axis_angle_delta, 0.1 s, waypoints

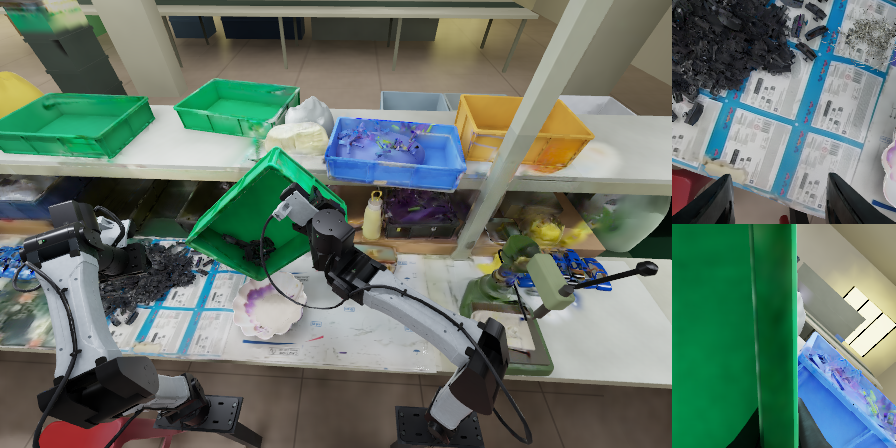R 369 21 451, 97 25 8, 13 -73 67, 10. L 245 449 301, 43 15 -89, 33 -94 0, 47. Camera -121 -59 880, 68 4 -74, 5 -100 0

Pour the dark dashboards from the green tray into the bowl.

right position: -2.7 0.9 -2.0; rotation: -0.30 -0.65 0.70 11.3; gripper: 0.0
left position: 0.0 0.0 0.0; rotation: -0.56 -0.54 0.63 0.3; gripper: 4.8
